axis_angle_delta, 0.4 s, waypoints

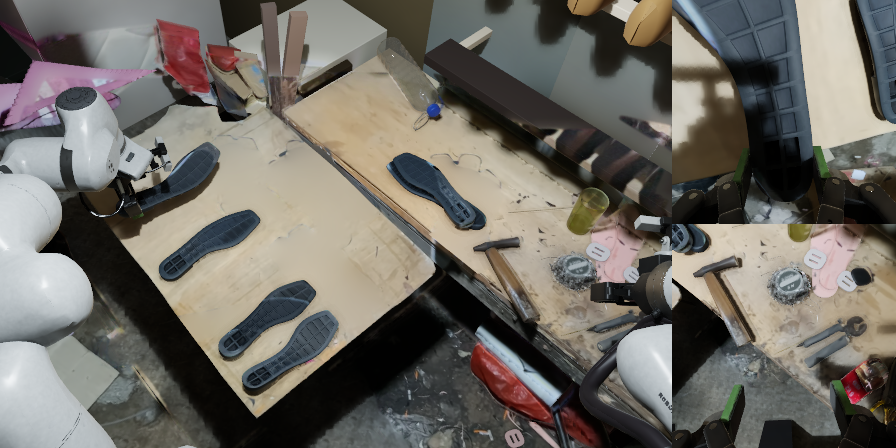R 420 -391 296, 34 0 -94, 0 -100 0, 74. L 633 559 88, -1 1 -100, -85 -53 1, 50. Camera -4 43 1206, 49 5 -87, 10 -99 0

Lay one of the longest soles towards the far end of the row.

right position: 0.0 0.0 0.0; rotation: -0.88 0.45 0.16 0.1; gripper: 7.4
left position: -0.1 0.6 -5.0; rotation: 0.26 -0.16 -0.95 3.2; gripper: 1.1
